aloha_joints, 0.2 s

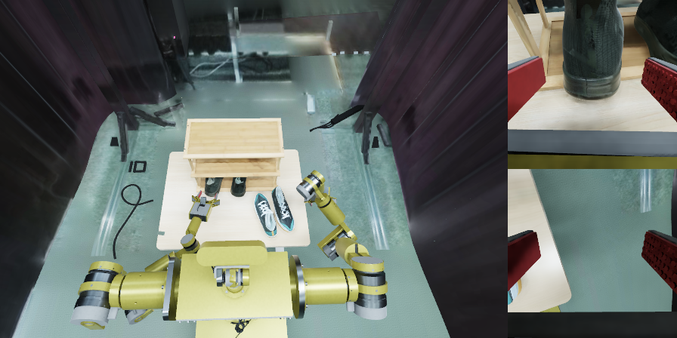R joints -65 85 -130 112 7 -136 -129, 416 -411 146, 4 -27 -96, -20 -95 25, 83. L joints -78 -86 148 -101 59 54 -64, 520 168 79, 86 -16 -49, -18 -98 0, 81. Camera -83 -35 1424, 49 -3 -87, -3 -100 2
[-1.367, -1.499, 2.580, -1.771, 1.032, 0.949, -1.118, 0.97, -1.141, 1.483, -2.265, 1.960, 0.128, -2.373, -2.256, 1.00]

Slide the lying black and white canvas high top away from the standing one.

[-1.292, -1.466, 2.615, -1.862, 1.079, 0.985, -1.105, 0.99, -1.221, 1.498, -2.453, 1.949, -0.066, -2.349, -2.110, 1.00]
